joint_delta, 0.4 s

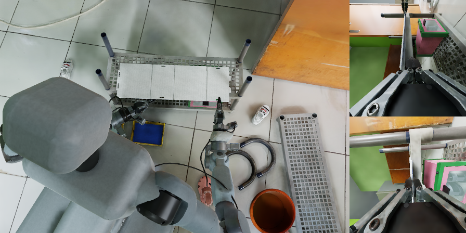R joints -62 47 -15 75 131 0 -42, 512 -215 253, 91 42 0, 0 0 -100, 4. L joints 79 -62 5 -84 75 1 -36, 394 49 230, 84 -54 0, 0 0 -100, 0. Camera 1 -248 1521, 26 13 -96, 46 -89 0

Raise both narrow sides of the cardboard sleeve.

R500493498510478527505496 L504502499478502505516500
